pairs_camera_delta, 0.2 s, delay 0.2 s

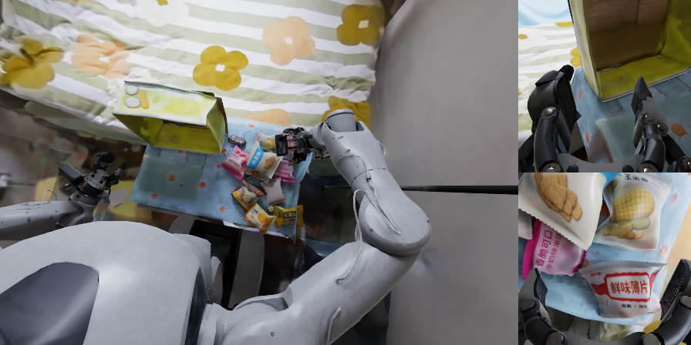R 109 -92 790, -52 12 85, -8 -99 9, 121. L -513 -47 741, 56 -82 10, 83 55 -11, 55. Camera 868, 0 -14 -99

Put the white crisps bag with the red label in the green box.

R: position x=+71 y=-47 z=+17 rotation rx=-0.4 ry=+9.9 rz=-14.9 | L: position x=-23 y=+20 z=-9 rotation rx=+0.8 ry=-0.1 rz=+9.7 grip=+1
